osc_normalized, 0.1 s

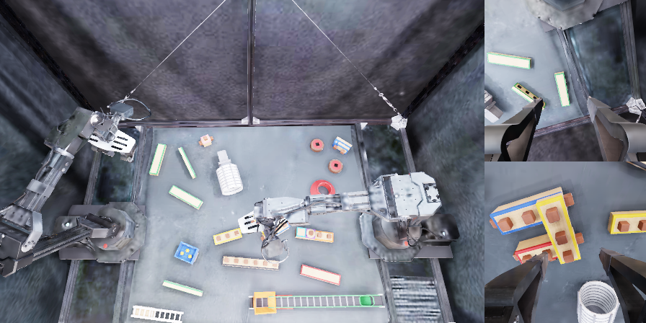R 11 -24 90, 3 5 -100, -29 95 4, 55. L 189 402 235, 0 0 -100, 34 94 0, 56. Camera -188 18 1056, 40 2 -92, 0 -100 -2

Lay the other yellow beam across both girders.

[-0.005, 0.030, -0.003, 0.003, 0.006, -0.122, -0.88, 0.000, 0.000, 0.000, 0.000, 0.000, 0.000, -0.90]
